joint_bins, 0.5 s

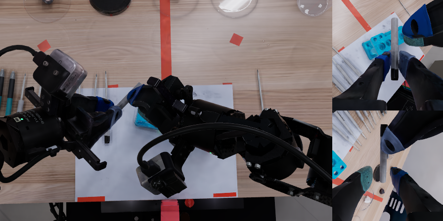R joints 32 41 -73 113 -37 28 -9, 238 43 188, 36 74 -57, 40 42 81, 23. L joints 9 -41 9 115 -64 -16 58, 228 75 184, 30 -70 -65, -63 -66 42, 9. Camera 157 8 698, 13 -1 -99, -3 -100 0

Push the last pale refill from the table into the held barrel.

117 173 145 152 155 118 126 65 129 128 128 128 128 128 127 0
